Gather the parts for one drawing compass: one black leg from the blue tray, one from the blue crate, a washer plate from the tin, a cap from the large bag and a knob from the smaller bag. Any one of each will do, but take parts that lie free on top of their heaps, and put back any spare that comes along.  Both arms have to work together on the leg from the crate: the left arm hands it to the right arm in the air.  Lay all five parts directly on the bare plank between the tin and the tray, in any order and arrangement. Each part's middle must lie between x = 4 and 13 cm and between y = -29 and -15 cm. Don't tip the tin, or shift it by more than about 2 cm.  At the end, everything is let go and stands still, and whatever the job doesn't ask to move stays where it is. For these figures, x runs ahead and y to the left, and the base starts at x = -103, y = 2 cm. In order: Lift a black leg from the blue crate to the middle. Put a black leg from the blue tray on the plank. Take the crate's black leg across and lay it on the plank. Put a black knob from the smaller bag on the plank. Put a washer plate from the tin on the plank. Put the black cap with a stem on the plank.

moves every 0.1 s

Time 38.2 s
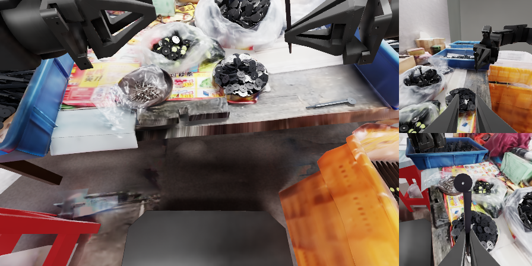C560 R536541321414543526524491597005e640507266 L487528315596500527527501404021e374517266

R525503503498499488500e505498489 L466497492
R523501506499501490500 L465498497
R525502506499501488500 L463498500499496500500
R527501504499499485500 L462498499499497500500
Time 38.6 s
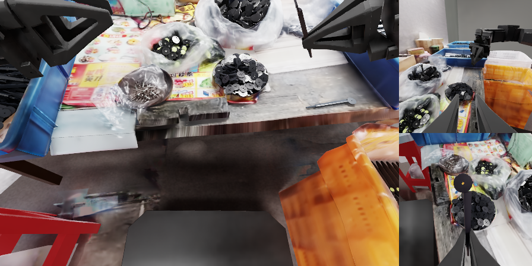C560 R544543321423560522519489598005e640506263 L475527310597500525525501403021e369514253

R522499506500500490500 L469499501499496500500
R523502505499500489500 L471499504499496500500
R530507502497499483500 L472498499
R532504505498499483500 L472498502500497500500
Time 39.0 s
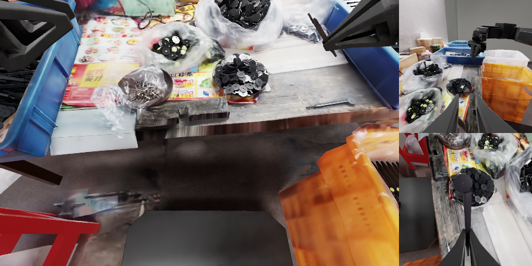C560 R554545321437576518513488598005e640503262 L465526308597500525525501403021e367511243

R531504506498499483500 L474498504500495500500
R530506505498498482500 L486500503
R528507504498497482500 L493500503
R525511503498498483500e496498507 L496501503
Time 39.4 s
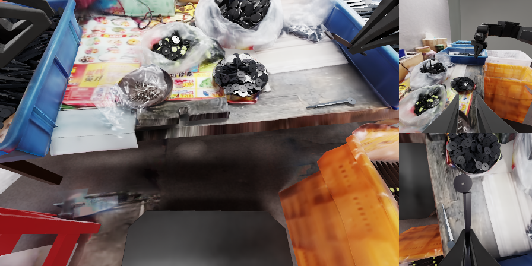C560 R567549322460591513506488599005e639499263 L461526308596500528528501404021e367510239

R524515503498498483500e496500508 L496501503
R516522501497497483500 L496501503
R509530500496497482500 L496501503
R503535497495496481500 L497500503
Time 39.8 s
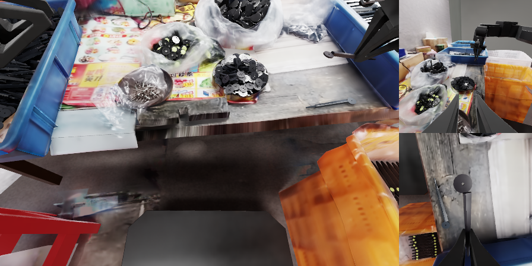C560 R574555324484598511501489599005e636498268 L460526309596500528528500404021e367510239

R501534495495496482500 L498499502
R497524492495496489500
R497520492497497496500e492493510
R500521494498499498500e494494506
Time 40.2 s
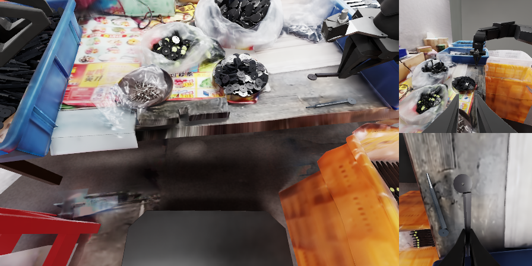C560 R574565323496600506497494600005e633498275 L460526309596500529529501404021e367510239

R502516495498499496500
R498510497
R498510497499498498500
R499509496
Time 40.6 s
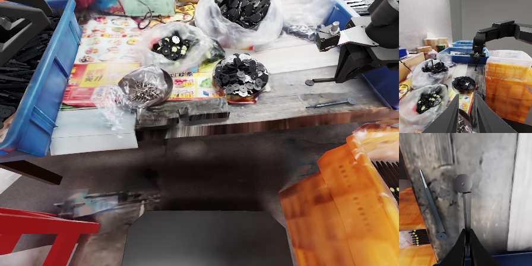C560 R574567324499600507496493600005e632497276 L460526309596500529529501404021e367510239

R498511494
R500513494e498499503
R499515494e498499503
R500512494
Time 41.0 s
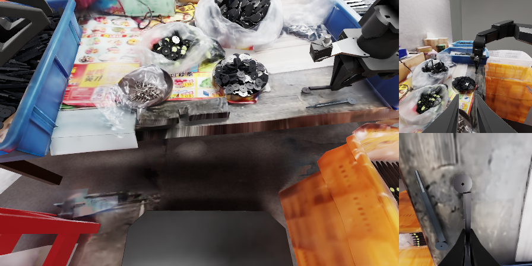C560 R574572323500600505496495600005e631497277 L460526309596500529529501404021e367510239

R499505497500499500514
R499503496500499500513
R499503496499499500508
R499503495
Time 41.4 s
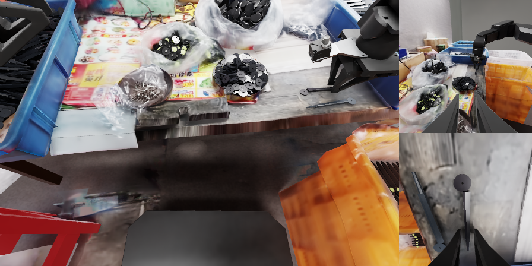C560 R574572323500600506496494600017e631497277 L460526309596500529529501404021e367510239

R499503496
R500503496
R500503496
R500503497
R500502497
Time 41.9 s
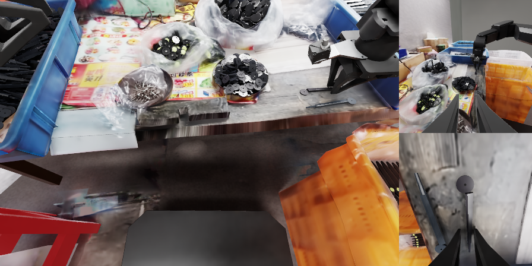C560 R574572323500600505496495600017e631497278 L460526309596499529529501404021e367510239

hold
hold
hold
hold
R500488500
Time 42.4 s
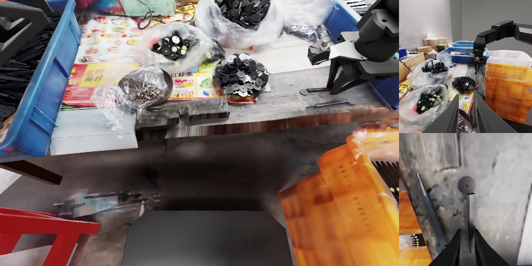C560 R574573322500600504495496600017e631497277 L460526309596499529529501404021e367510239

R500475500
R497458506504499500500
R494447510507498499500
R481460512507498499500
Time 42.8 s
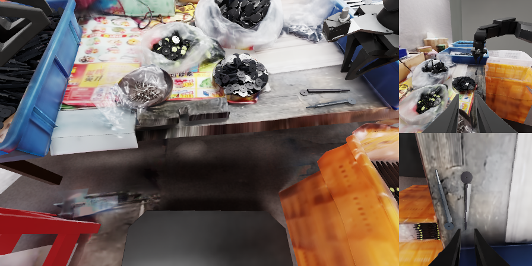C560 R574561322501600505495495600017e630492275 L460526309596499529529501404021e367510239

R468474515507497500500
R463482512505495499500e473476520
R476485508504497500500e480478511
R478488510504497498500
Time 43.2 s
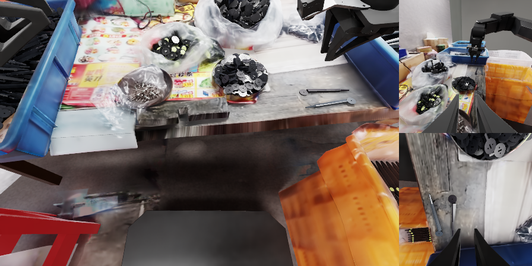C560 R561554327500599512490488599017e621484283 L460526309596499529529501404021e367510239

R473494511504498499500
R463495513505497499500
R474496510503498499500
R476498510503498500508
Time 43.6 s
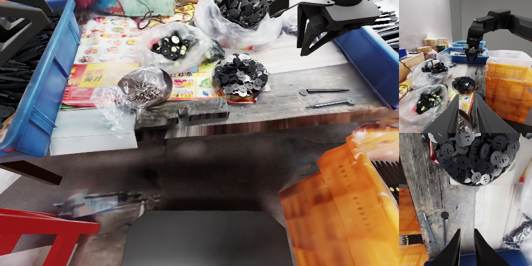C560 R550554330501599516487485598019e613481289 L460526309596499529529501404021e367510239

R471498514504499500508
R464498516504498499500e467491520
R472497511503498500500e474490514
R477496513504499499500
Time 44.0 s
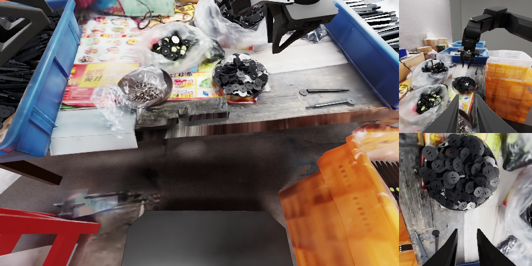C560 R537554334500598519483481597024e603480296 L460526309596499529529501404021e367510239

R475496516505499499500
R465496517505498499500
R474498511503498499500
R475498512503499500500
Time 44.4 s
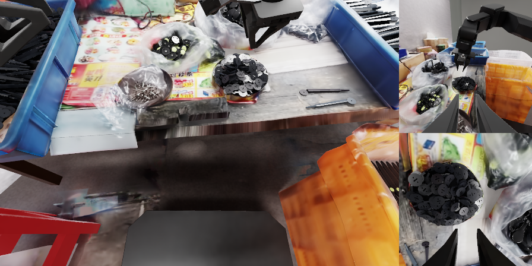C560 R527554338502597524480477595024e593478301 L460526309596499529529501404021e367510239

R471497515504499500500
R462497516504498500500
R472497511503498500500
R475497513503499500500
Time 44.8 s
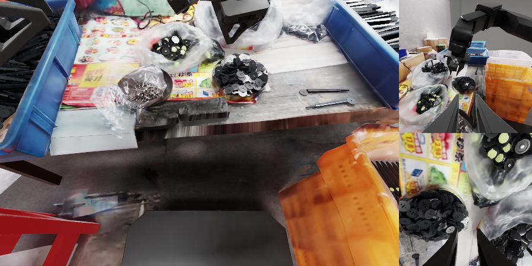C560 R516554342502596527477474594024e582479306 L460526309596499529529501404021e367510239

R471497516504500501500
R462497517505499500500
R472497510503498500500
R474497512503499500500
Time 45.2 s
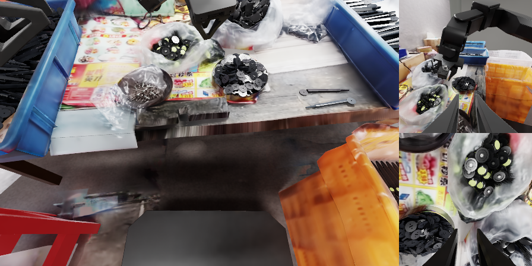C560 R505554346502595531475470592024e571479309 L460526309596499529529501404021e367510239

R471498516504500501500
R465500517504499500500
R474500509
R482501512
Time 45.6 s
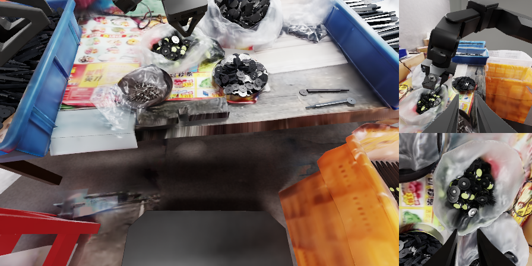C560 R494555350501594534472468591024e561481311 L460526309596499529529501404021e367510239

R486502513
R485504513
R485504508
R489502508
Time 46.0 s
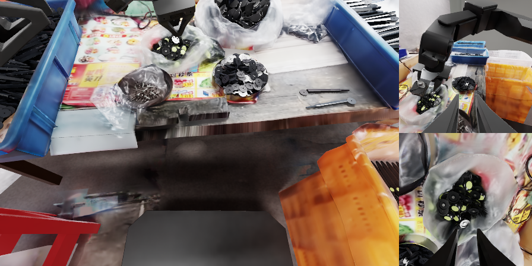C560 R490557353501594534473468591024e557483312 L460526309596499529529501404021e367510239

R494502508
R497504508
R497505506
R497505506
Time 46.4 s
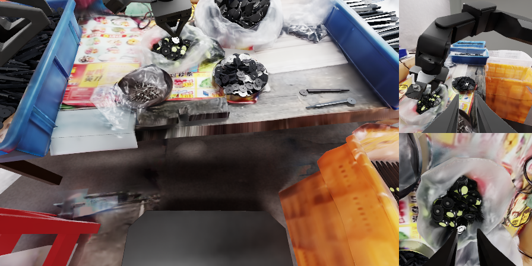C560 R488558355500594534474467591024e555485312 L460526309596499529529501404021e367510239

R497505506
R499504505
R499502504
R499500503
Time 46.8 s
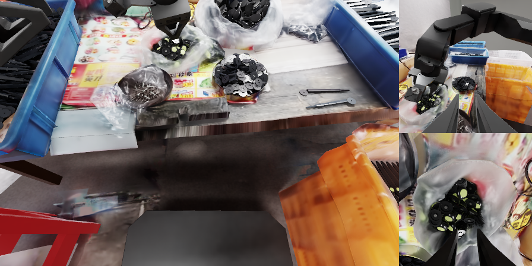C560 R488560355500594534474467591024e554486313 L460526309596499529529501404021e367510239

R499499503
R500499503
R499499503
R499499502
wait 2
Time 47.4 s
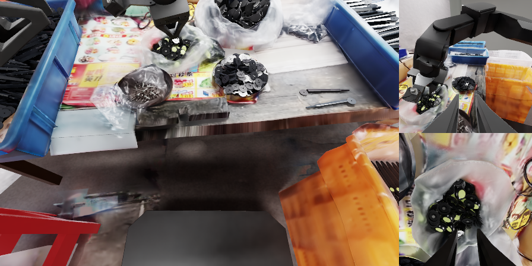C560 R487560356501594535474467591024e554486313 L460526309596499529529501404021e367510239

hold
R501502502
R501505503
R501506502
R501507501
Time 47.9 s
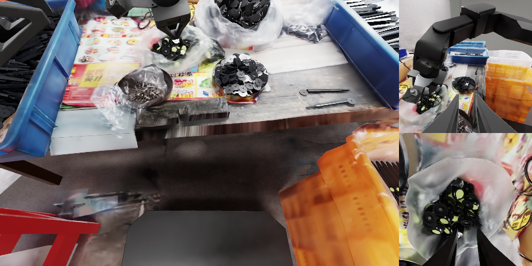C560 R488561357501594535474466591024e553487313 L460526309596499529529501404021e367510239

R500506502
R500506502
R500507502
R500507501
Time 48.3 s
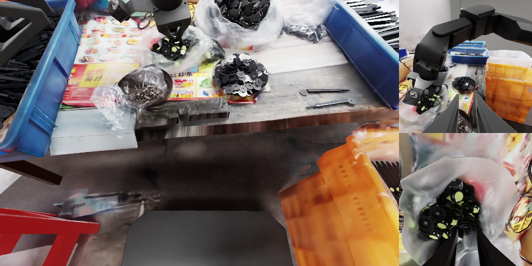C560 R488563358501594535474466590024e553488314 L460526309596499529529501404021e367510239

R500506501e502510504
R500506502e502511504
R498507501
R500503502
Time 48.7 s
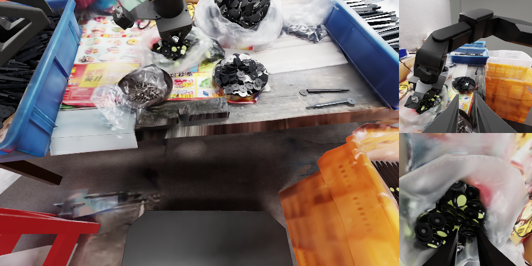C560 R488566359502594535473467590024e553491315 L460526309596499529529501404021e367510239

hold
hold
hold
hold
hold
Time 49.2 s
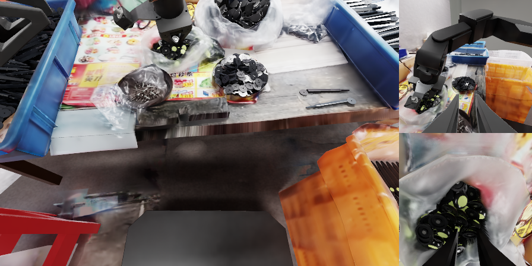C560 R488567359502594535473467591024e553492315 L460526309596499529529501404021e367510239

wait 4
R500498501
R499498502
R499498503500500499495
R500498502500501499495
R499499501500500500494
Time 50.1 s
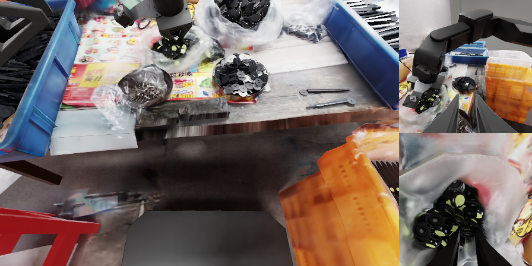C560 R488566360502594535474467591019e553492315 L460526309596499529529501404021e367510239

R499499499500499500494
R499499499500500500494
R499499499500500500494
R499499499500500500495
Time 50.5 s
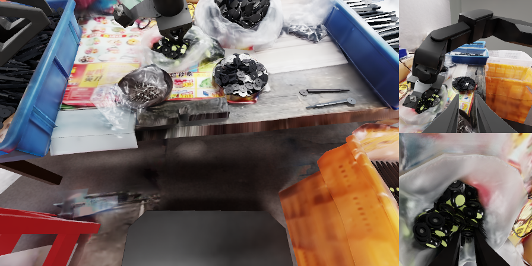C560 R488566360502594535474467591017e553492315 L460526309596499529529501404021e367510239

R499499499500500500495
R499494498501500500507
R499489496
R499490496
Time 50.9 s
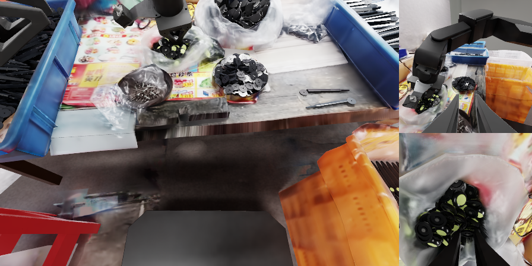C560 R488566359502594535474467591017e553492315 L460526309596499529529501404021e367510239

R499491499
R500492501
R501492501
R501492501
R501492501
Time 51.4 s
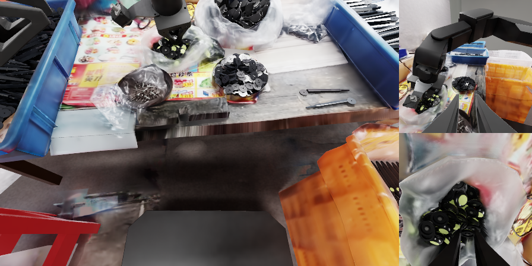C560 R488565359502594535474467591017e553491315 L460526309596499529529501404021e367510239

R500494501
R500497501
hold
hold
R501488497
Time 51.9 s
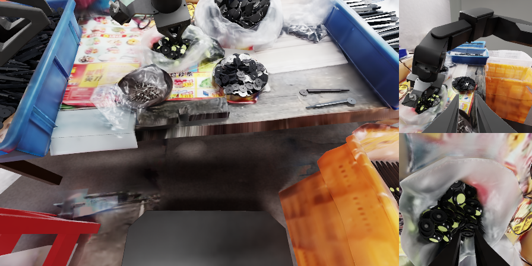C560 R488564359502594535474466590017e553490315 L460526309596499529529501404021e367510239

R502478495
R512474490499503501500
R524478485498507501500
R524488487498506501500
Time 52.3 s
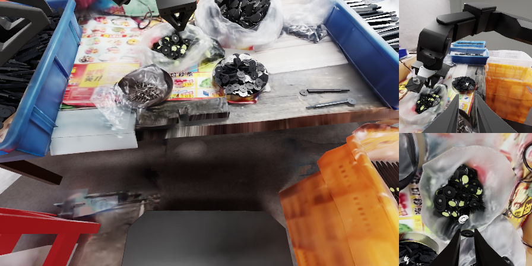C560 R493555354503594533481468593016e560484312 L460526309596499529529501404021e367510239

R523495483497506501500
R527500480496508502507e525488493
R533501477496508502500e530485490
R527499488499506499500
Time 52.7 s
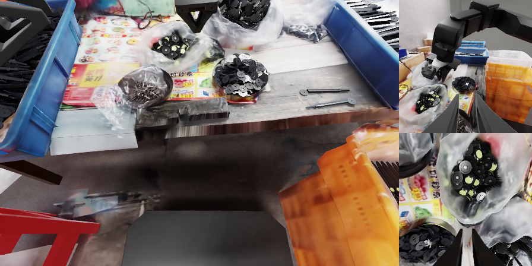C560 R501553348502596529492471595012e569480309 L460526309596499529529501404021e367510239

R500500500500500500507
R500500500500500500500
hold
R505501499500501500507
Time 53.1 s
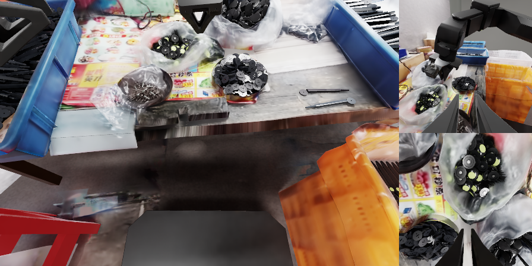C560 R502553346503596529493471596009e570479309 L460526309596499529529501404021e367510239

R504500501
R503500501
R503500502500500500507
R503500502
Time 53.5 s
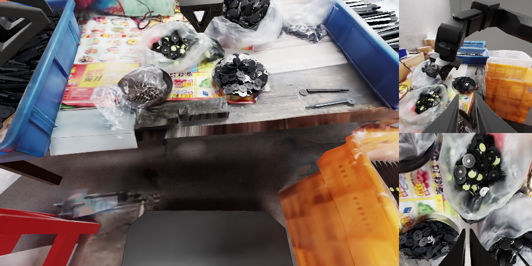C560 R503553346503596529494471596004e571479309 L460526309596499529529501404021e367510239

R502500502
R501500501500500500507
hold
hold
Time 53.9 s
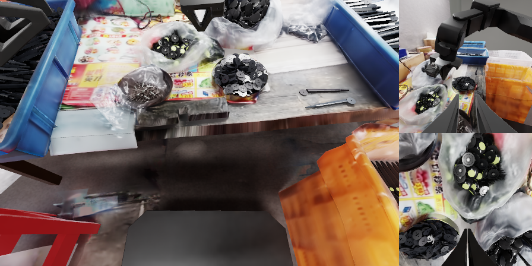C560 R503553346503596529494471596001e571479309 L460526309596499529529501404021e367510239

R500500501500500500507
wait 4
R489501500499505501523
R479501501498510503523
R466503500497511505513
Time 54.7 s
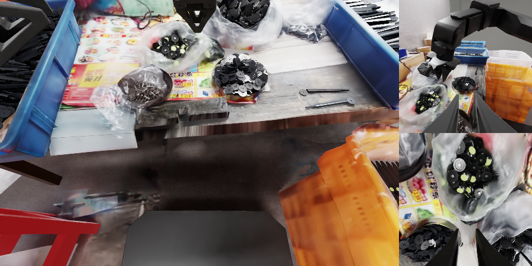C560 R501552348503596528503472596021e569479309 L460526309596499529529501404021e367510239

R463507497497511505500
R471508497497508504500e472502502
R477510497496506503500e476501501
R483509502498507501500
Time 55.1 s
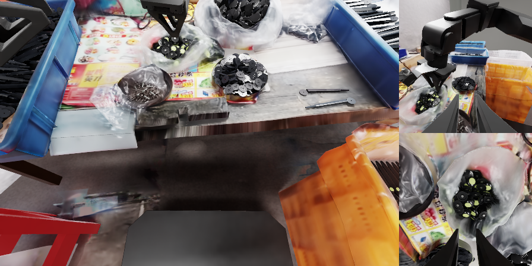C560 R489554348500597524519476595022e559480310 L460526309596499529529501404021e367510239

R483506502499506502500
R484507499498504502500
R487509497497503502500
R491512497498502501500
